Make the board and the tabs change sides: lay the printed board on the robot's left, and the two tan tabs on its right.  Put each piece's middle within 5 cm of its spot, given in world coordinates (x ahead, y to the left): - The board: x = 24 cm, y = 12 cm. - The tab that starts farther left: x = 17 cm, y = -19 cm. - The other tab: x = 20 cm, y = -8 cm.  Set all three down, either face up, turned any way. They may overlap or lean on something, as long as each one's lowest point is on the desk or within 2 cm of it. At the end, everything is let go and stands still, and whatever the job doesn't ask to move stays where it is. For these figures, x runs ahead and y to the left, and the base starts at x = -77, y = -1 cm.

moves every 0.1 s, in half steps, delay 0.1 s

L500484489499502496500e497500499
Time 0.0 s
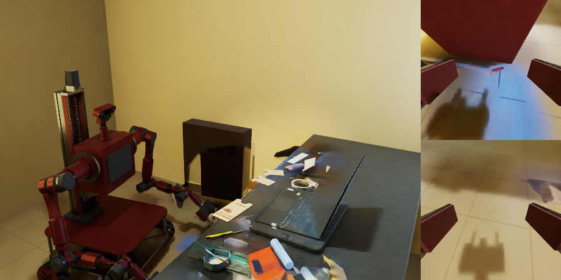C520 R449840597569567473466498406091e323802639 L510853800568569475463503407091e388804852 E500519

L499440460492508490500e492502490
L496388433486516482500e481502484
L485344418481520473500e473504480
L475314420476520466500e468504478
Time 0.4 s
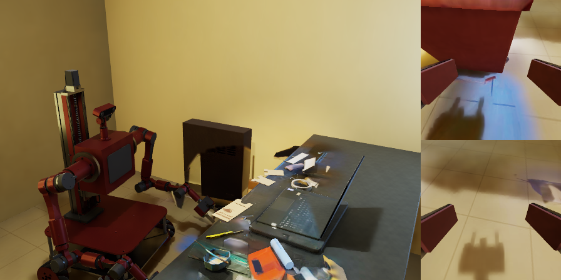C520 R449840597569567473466498406091e323802639 L508831788573557462453501412091e384805850 E500519

L466298434476518464500e465502477
L459300456476514466500e469502476
L458322475479512467500e472500479
L465362492484508474500e478500483
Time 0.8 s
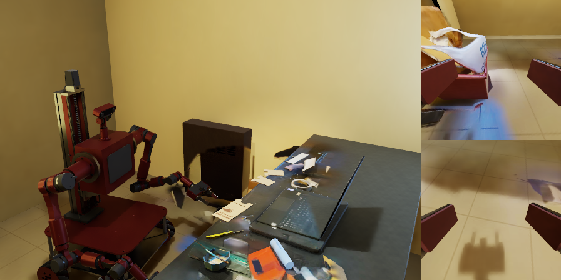C520 R449840597569567473466498406091e323802639 L499790777578529445442500418091e378805847 E500519

L478416500490504485500e489500487
L496466500495500493500e497500493
L503490501
L504496500
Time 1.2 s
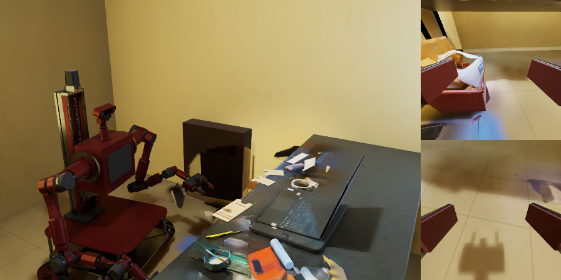C520 R449840597569567473466498406091e323802639 L496780777579522443441500419091e375805845 E500519

L504496499
L502496499
L503496501
L504496500
L504494500
L504494500
L504496499
L504496499
L504496500
L504494500
L503496501
R512482504501500497500e508498499 L503496501
R544430515503498490500e534494493 L504496500
R580362529504494481500e564486488 L504496499
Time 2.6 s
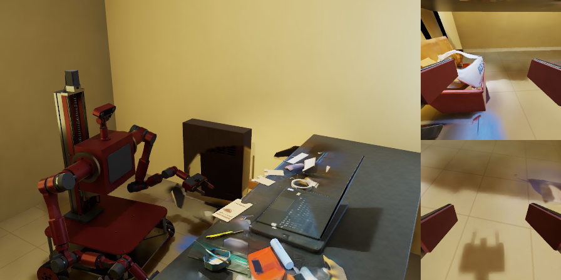C520 R452833598571565474466500406091e328801638 L496780777579522442441500419091e375805845 E500519

R602298548505490474500e595476485 L504494499
R605246566507488469500e617462480 L504494500
R591208585506484466500e631448479 L503496501
R561190601501480463500e636432479 L504496500
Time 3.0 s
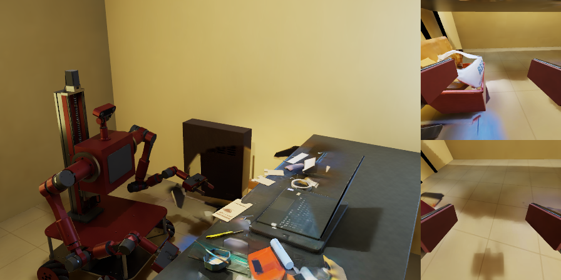C520 R473781612586549484476511403091e349793635 L496780777579522442441500419091e375805845 E500519

R525188613496478463500e636416481 L504496500
R487206621493478466500e631404483 L504496500
R453236623490478469500e620394488 L504496499
R433278614487480471500e601394491 L502494499
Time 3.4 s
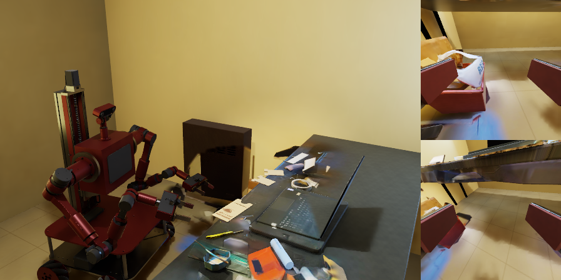C520 R472718638597525498495511401091e376775631 L496780777579522442441500419091e375805845 E500519

R425322600486484475500e583400493 L503494501
R428370579488488479500e564412499 L504496500
R441410559490492485500e543434500 L504496500
R465452533493496492500e526458501 L504496500
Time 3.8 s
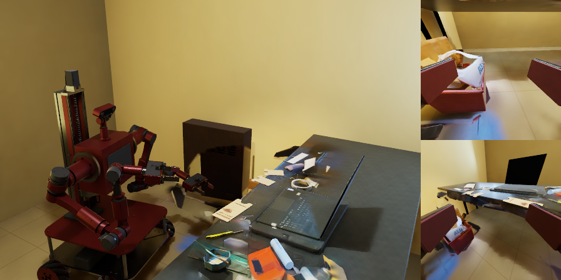C520 R457688655599510506506502400091e390758630 L496780777579522443441500419091e375805845 E500519

R487480511e509484501 L504496500
R497498503 L502494499
L504494499
L504496500
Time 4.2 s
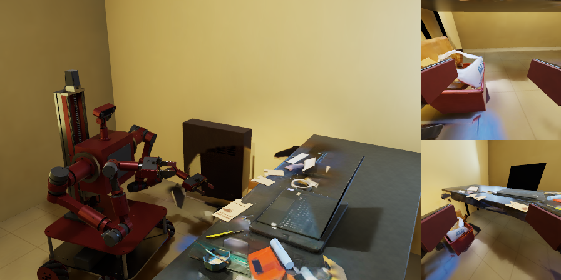C520 R456686657599509507507500400091e394752632 L496780777579522443441500419091e377805845 E500519

L504496500
L504496500
L503496501
L503494501
L504494499
L504496499
L504496500
L504496500
L504496499
L504494499
R499494509498498505500 L500484496503502503500
R499490515496496512500 L497476493507502508500
R498486518496496512500e536460565 L496470491507502508500
R497486520496496512500e542472647 L496470489507502506500
R499492520500496511500 L498476490506502504500
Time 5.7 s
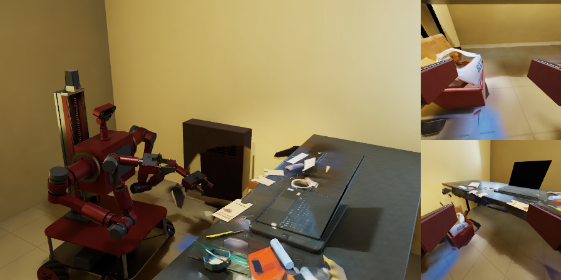C520 R455684660598518508509496401091e399746641 L494775775576530443439501420091e383805841 E500519

R499492520499496509500 L498478490506502504500
R498490522498496511500 L496472489507502506500
R497486520497496514500 L496468489507502508500
R498484518496496512500 L496468489509502507500e540466487
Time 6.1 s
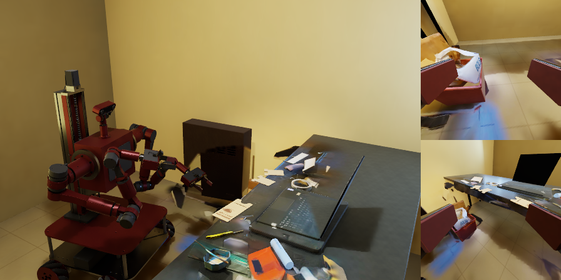C520 R455682665596527511513496401091e401739660 L492771774573538443438503421091e388800838 E500519

R499486513497498508500 L499474492506502504500e534476493
R498494527502496512500e496462551 L499474492506502504500
R498488518496496512500e496456517 L496470489507502508500
R499484520494496513500 L497466486507504508500
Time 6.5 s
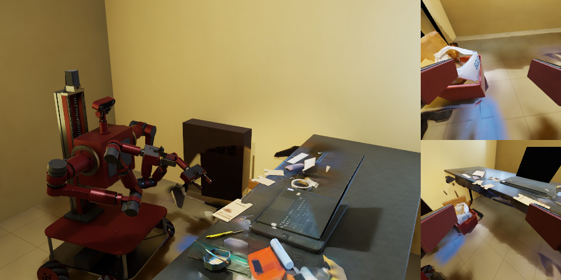C520 R454680668593534512515494401091e401730672 L491767772570545445437504423091e393793836 E500519

R498484518495496515500 L495466487507504508500
R499488513497498510500 L498474490506502504500
R499488513497498508500 L498474490506502504500
R496490519496496512500 L496472489507502508500
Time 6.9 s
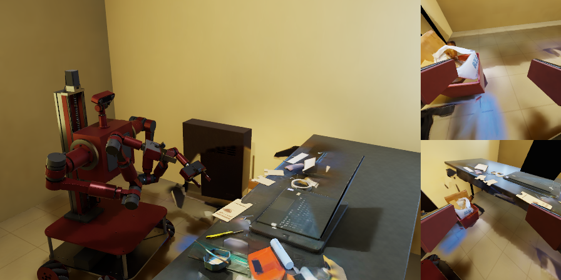C520 R454678671590543513518492402091e401721674 L490763770566552446435505424091e397784834 E500519

R496484519497496514500 L495466487507502508500
R498484518496496512500 L495468487507504506500
R499488513497498510500 L498474490506502504500
R499490513495498510500 L498474490507502506500
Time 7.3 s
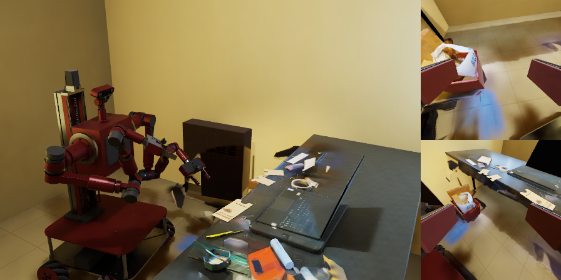C520 R453675675585551514521492403091e400714676 L488758768562559449433506426091e400775831 E500519

R498488518496496512500 L497472486507502508500e533464481
R498484518496496512500 L497466486507502508500e529456480
R498486518494496513500e489454554 L495466487507504506500
R499488513497496510500e489462560 L498472488506504504500
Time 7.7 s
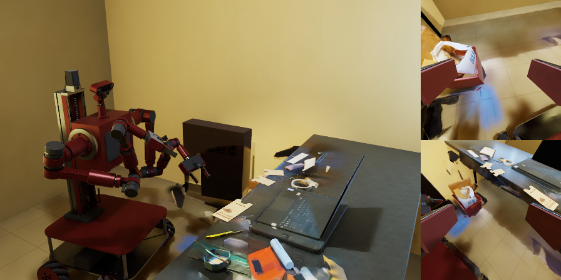C520 R453673678579559514525489404091e400707679 L486753766557566451432506427091e405767828 E500519

R496488519499498509500 L498474490507502506500
R496488519496496512500 L495472487507502506500
R497484520496496512500 L494466485507504506500
R498486518496496512500 L495468487507504508500
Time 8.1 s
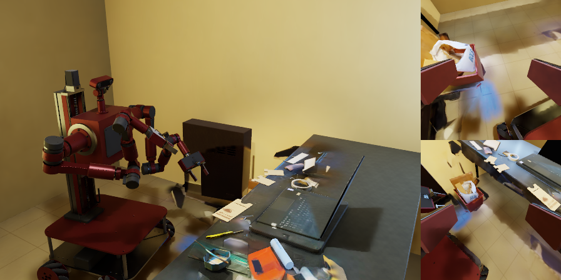C520 R452671682574566515528490405091e398699686 L485749764553572455430507429091e408759825 E500519

R499490513495496510500 L498474488505502507500
R499488513495498510500 L498472488507502506500
R498488516496498512500 L497472486507504506500
R496484519496496512500 L497466486507504508500
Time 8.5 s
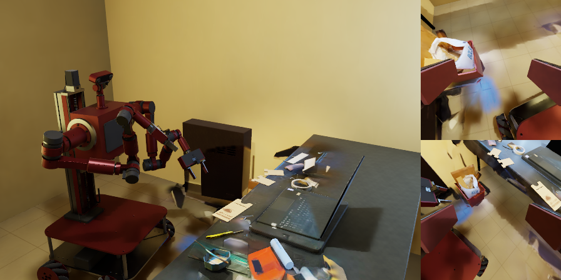C520 R452669686567572514532489406091e398692688 L483745762548577458428507431091e412751822 E500519

R496486519496496512500e489456539 L494468485507502508500
R499488513497498510500e491464538 L498472488504502505500e516468475
R498490518497498510500 L498476488506504504500
R498488516496496512500 L494470485507504508500
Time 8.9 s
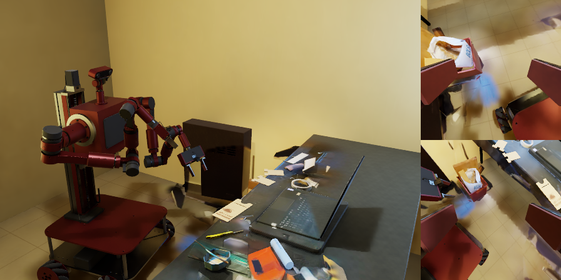C520 R452667689561578514535489407091e396685693 L482741760543582462427507432091e415742818 E500519

R498486518497496514500 L494466485507504508500
R498484518494496513500 L494466485507504508500
R499488513497496510500 L498474488504502505500
R497488514497498510500e494468517 L498474488504502505500
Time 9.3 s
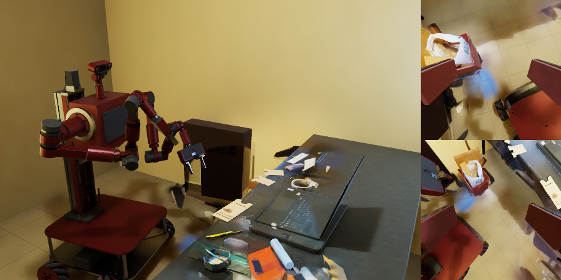C520 R451665693553584513539490408091e395678694 L480735758537586466425506434091e417733814 E500519

R496488517496498512500e492464523 L495472487507504508500
R497484520496496512500 L494466485507504508500
R498486518494496513500 L495468482507502508500
R499488513495496510500 L497474486507502506500
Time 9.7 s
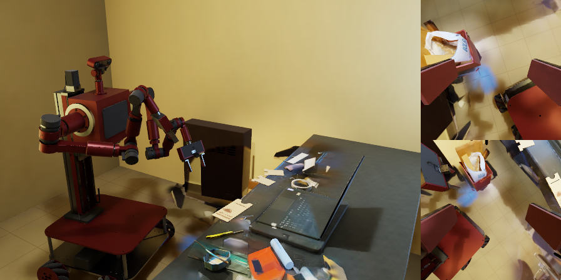C520 R450663697544589511541491409091e394671697 L478731756531591472424506436091e420725810 E500519

R499488513497496510500 L498472488505504507500
R496488519496496512500 L495472487505504507500
R496484519496496512500 L494468485507504508500
R498484518496498512500 L493468483507504508500
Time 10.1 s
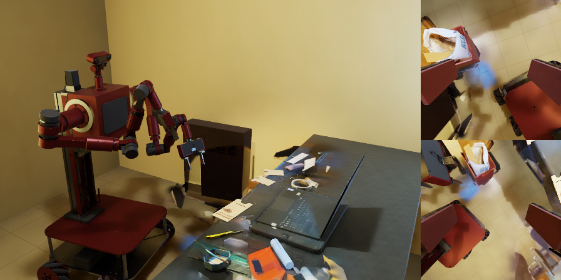C520 R450660700537592510545492411091e394664700 L477727755525594477422505438091e421717807 E500519

R499488513497498510500 L497472486504502505500
R497488514497496510500 L495474487505502507500
R498488516496496512500e491460516 L494472485507504508500
R498484516494496513500e492456518 L494466485507504508500
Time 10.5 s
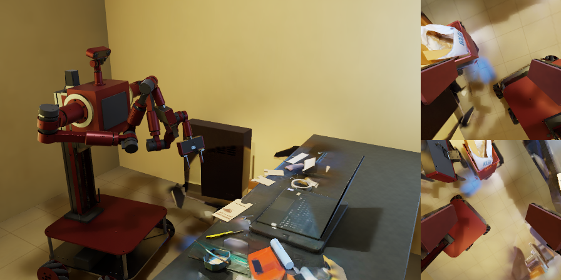C520 R449658703528596508548493412091e393657702 L475722753519596482421505439091e423708804 E500519

R496484519494496513500 L494466485507504508500
R497490514497498510500 L497474486505502507500
R499488513497498508500 L495476487504502505500
R499488513497498510500 L495476487505504507500
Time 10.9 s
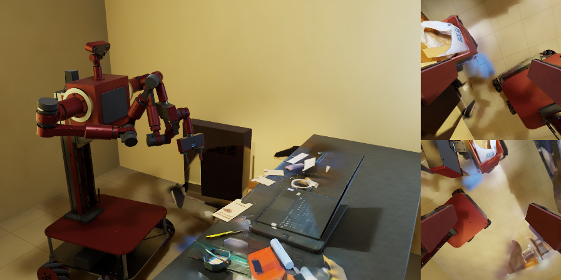C520 R449656707520598506550495414091e392649704 L474718751514598487420504440091e424699801 E500519

R497488514497498510500 L497474486505504507500
R499490513497496510500 L497474486504502505500
R498490511497496508500 L496478489504502505500
R497490510497498508500 L496478489504502505500
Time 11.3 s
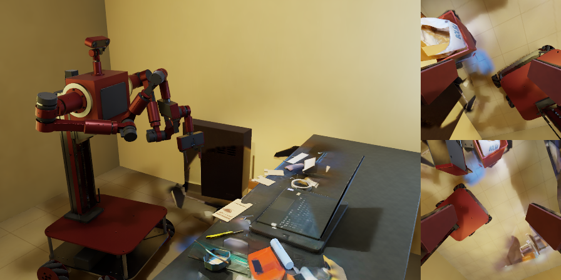C520 R448654709513599504553497415091e391643705 L473714749510599492419503442091e425692799 E500519

R498492507498500505500 L498482490501502504500
R500492506500500504500 L498484490501502504500
R499494509498498507500e502482495 L498486490503502503500
R498492507498498505500e503482492 L498482490501502504500
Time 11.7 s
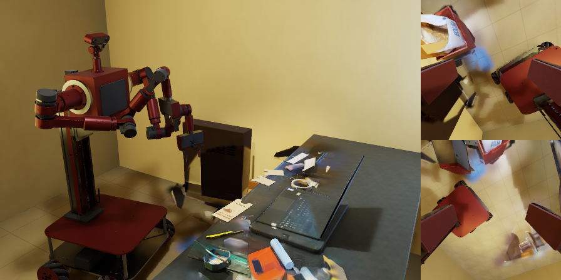C520 R448653711509600503553498415091e391639706 L472712749507600495418503442091e425687797 E500519

R500494504499498503500 L498484490501502504500
R500496504500498504500 L498486490
R500496506 L499488492501502502500
R500494504499500503500 L499486492
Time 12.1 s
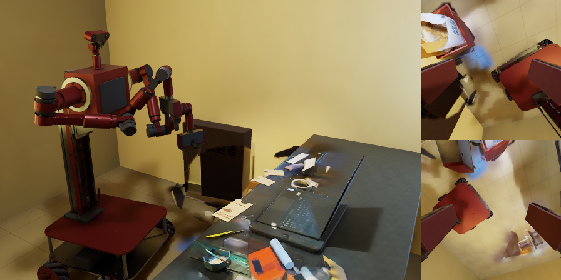C520 R448652712506600502554498416091e391636706 L471710748505600497418502443091e426683796 E500519

R500496504497500503500 L501488491499502503500
R500496504 L501488491
R499496503499498503500e500488500 L499490492501502502500
R499496503 L500492494
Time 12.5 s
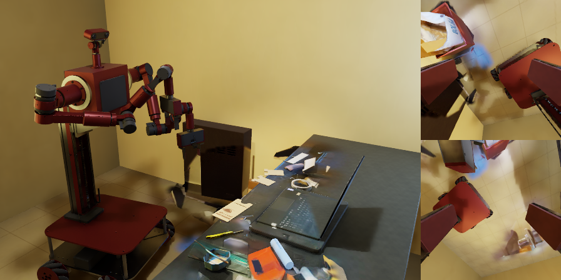C520 R448651713504600501555498416091e390634707 L471709748503600499418502443091e426681796 E500519

R501494502499500503500 L502488493
R501498504 L499490492501502502500
R500496504499500503500 L499490492
R499498503 L499490492
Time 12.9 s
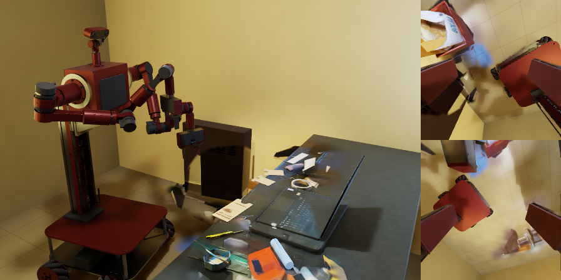C520 R447651714502600500555499417091e390632707 L471708747502600500417502444091e426678795 E500519

R499496503501500502500 L500490494499500503500
R499496503499498503500 L501492491
R501496504 L501490491501502502500
R501496504499500503500 L500488494
